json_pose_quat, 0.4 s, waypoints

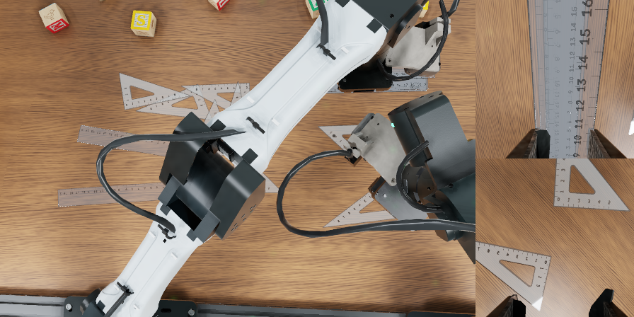R 218 -121 104, 18 19 -97, 76 -64 2, 46. L 370 -76 78, 0 -2 -100, -100 -4 0, 27. Camera 139 2 851, 13 11 -99, 3 -99 -11
{"right": {"position": [0.218, -0.121, 0.104], "rotation": [0.045, -0.898, -0.419, -0.124], "gripper": 0.046}, "left": {"position": [0.370, -0.076, 0.078], "rotation": [0.006, 0.721, -0.693, 0.006], "gripper": 0.027}}

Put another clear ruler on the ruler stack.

{"right": {"rotation": [0.045, -0.899, -0.418, -0.124], "gripper": 0.047}, "left": {"position": [0.367, -0.075, 0.050], "rotation": [0.006, 0.722, -0.692, 0.006], "gripper": 0.024}}
